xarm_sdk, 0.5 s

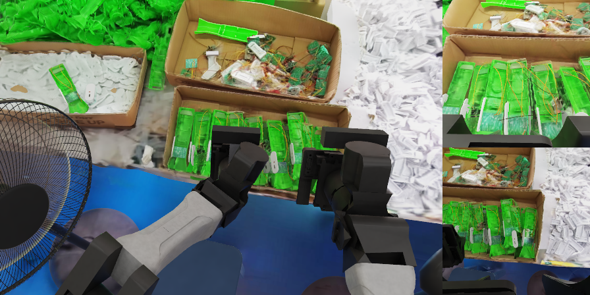R 335 -203 230, 74 -2 -67, -1 -100 1, 74. L 439 -32 89, 84 0 -55, -1 -100 -1, 42. Camera 49 -12 891, 47 1 -88, 5 -100 2
right.set_servo_cartesian([335.4, -203.4, 230.0, 179.1, -48.0, 0.0])
right.set_gripper_position(850)
left.set_servo_cartesian([439.4, -31.8, 89.3, -179.3, -57.0, -0.9])
left.set_gripper_position(480)

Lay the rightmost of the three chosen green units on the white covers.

right.set_servo_cartesian([335.4, -203.4, 229.9, 179.0, -47.9, 0.1])
left.set_servo_cartesian([446.9, -33.9, 81.0, -179.2, -57.2, 0.4])
